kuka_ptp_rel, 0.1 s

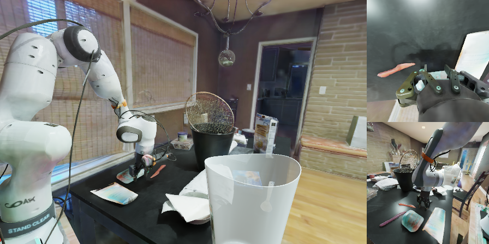R joints 44 22 -25 -139 55 153 -121, 451 152 38, -1 24 -97, -100 -3 0, 61. Camera -18 -613 530, 70 68 -21, 70 -71 2

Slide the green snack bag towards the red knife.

PTP_REL {A1 -0.12, A2 -0.02, A3 0.16, A4 -0.03, A5 0.04, A6 0.05, A7 -0.01}
GRIP(60.1)
